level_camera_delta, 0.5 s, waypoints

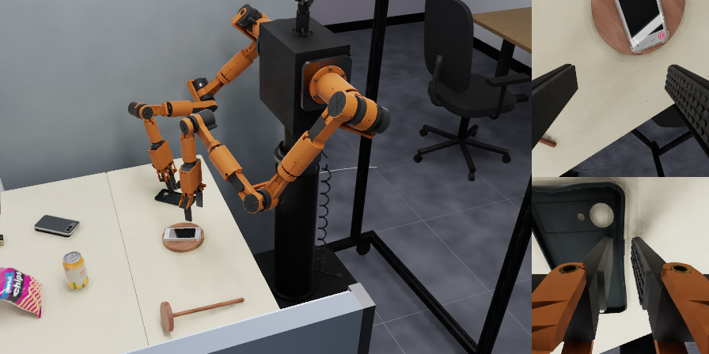R -360 1293 1815, 21 98 -7, 38 -2 93, 15. L -235 1166 1496, 0 100 0, 35 0 94, 71. Base. Camera 1319, 0 56 83, 100 0 0

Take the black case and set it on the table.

R502482502500500499520 L500500500500500500502 B500500500
